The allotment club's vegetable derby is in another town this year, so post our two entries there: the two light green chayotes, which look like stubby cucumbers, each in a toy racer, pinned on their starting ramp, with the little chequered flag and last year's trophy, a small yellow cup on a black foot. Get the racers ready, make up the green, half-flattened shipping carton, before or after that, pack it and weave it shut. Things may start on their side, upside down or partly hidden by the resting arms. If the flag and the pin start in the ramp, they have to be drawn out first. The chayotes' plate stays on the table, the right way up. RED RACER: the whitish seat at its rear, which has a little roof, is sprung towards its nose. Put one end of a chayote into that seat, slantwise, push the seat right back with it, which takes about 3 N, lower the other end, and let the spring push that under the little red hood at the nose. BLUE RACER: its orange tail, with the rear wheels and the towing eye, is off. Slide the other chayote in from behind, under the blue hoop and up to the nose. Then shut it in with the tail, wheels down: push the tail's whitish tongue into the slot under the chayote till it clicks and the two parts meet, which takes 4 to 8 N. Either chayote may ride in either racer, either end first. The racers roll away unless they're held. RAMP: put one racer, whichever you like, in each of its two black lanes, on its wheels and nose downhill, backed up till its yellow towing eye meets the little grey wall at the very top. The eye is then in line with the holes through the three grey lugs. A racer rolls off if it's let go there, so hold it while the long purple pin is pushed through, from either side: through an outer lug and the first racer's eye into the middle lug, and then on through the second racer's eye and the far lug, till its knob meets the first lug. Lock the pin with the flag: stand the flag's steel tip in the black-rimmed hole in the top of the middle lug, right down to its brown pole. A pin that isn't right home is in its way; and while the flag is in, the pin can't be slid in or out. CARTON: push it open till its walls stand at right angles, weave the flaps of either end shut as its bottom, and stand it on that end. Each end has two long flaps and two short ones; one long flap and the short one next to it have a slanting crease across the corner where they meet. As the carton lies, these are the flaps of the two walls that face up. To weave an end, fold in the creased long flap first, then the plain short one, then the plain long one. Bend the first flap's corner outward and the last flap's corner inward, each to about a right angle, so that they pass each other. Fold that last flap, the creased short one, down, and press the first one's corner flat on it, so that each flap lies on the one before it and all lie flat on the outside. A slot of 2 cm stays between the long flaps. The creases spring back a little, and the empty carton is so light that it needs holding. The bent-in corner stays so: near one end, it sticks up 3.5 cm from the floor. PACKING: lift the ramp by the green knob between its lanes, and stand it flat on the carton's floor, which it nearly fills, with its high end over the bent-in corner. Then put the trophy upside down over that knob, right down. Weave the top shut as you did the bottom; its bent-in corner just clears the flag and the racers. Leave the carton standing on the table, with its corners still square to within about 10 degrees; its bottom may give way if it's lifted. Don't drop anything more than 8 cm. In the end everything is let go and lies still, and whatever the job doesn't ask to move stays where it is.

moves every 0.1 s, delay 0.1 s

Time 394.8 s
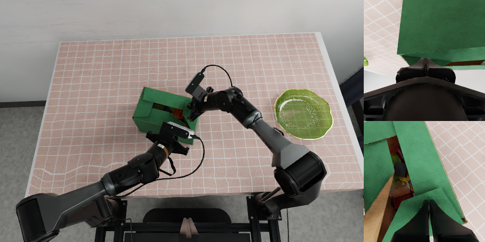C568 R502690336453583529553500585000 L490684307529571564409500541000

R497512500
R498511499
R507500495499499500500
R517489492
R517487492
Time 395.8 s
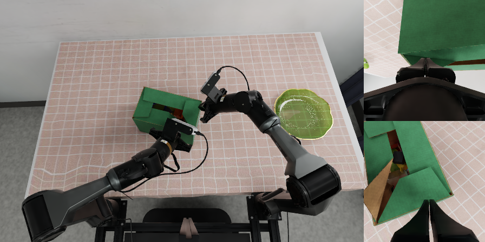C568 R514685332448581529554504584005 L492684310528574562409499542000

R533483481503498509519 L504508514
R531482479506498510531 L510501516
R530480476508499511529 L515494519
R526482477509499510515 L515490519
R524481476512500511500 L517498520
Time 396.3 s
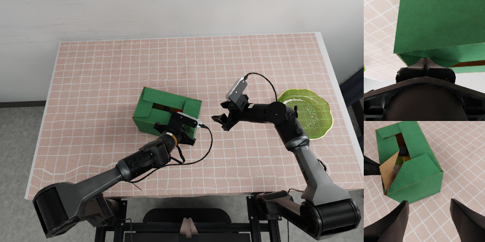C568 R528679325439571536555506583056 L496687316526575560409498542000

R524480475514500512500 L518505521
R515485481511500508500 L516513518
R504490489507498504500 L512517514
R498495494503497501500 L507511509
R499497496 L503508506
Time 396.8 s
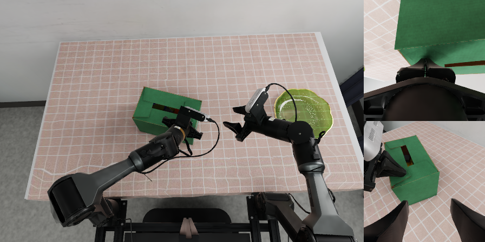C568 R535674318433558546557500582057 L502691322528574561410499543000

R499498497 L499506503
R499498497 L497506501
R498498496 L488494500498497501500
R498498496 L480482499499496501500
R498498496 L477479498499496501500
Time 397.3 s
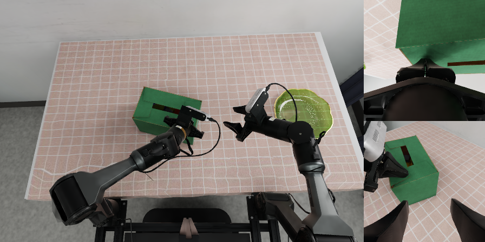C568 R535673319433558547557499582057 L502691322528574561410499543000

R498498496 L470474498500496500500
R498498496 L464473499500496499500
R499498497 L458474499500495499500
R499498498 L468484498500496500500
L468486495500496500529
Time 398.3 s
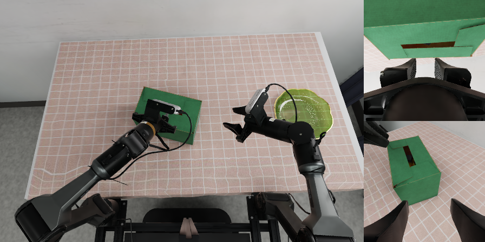C568 R535673318432557546555499583057 L478676321522573565406499534035

L463486485500497500516
L471489488
L476492487500498499500
L478494487
L480494487
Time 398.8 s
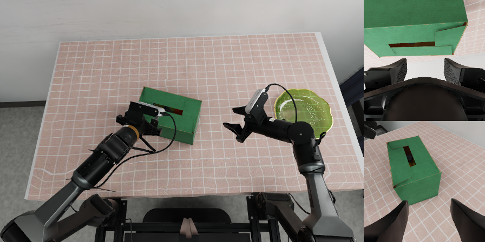C568 R535673318432557546555499583057 L466671317521572566405499531057

L483494489499498499500
L486495490
L488497491
L489497492500499500500
L490497492
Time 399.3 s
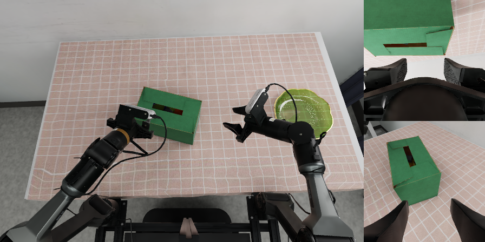C568 R535673318432557546555499583057 L461669315520571567405499530057

L490497492
L490497492
L493498494
L495499495
L497499496
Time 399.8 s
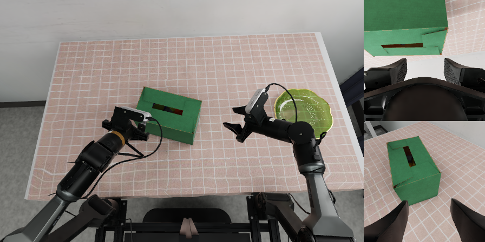C568 R535673318432557546555499583057 L458669313520571568405498530057

L497499496
L498499497
L498499497
L498499496
L498499496
L498499497
L498499497
L498499497
L498499496
L498499496
L498499497
L497499497
L498499497
L498499497
L498499496
L498499496
L498499497
L498499497
L498499497
L498499496
L498499497
L498499497
L498499497
L498499496
L498499496
L498499497
L499499498
L499499498
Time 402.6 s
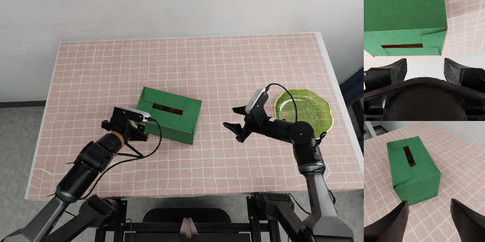C568 R535673318432557546555499583057 L458669313520571567404498530057

L498499498
L499499498
L499499498
L499499498
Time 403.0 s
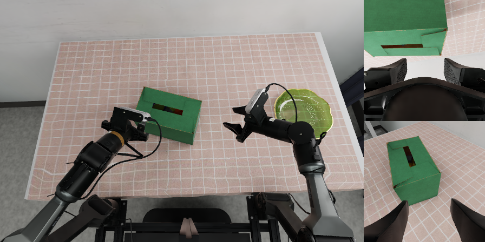C568 R535673318432557546555499583057 L457669313520571567404498530057

done
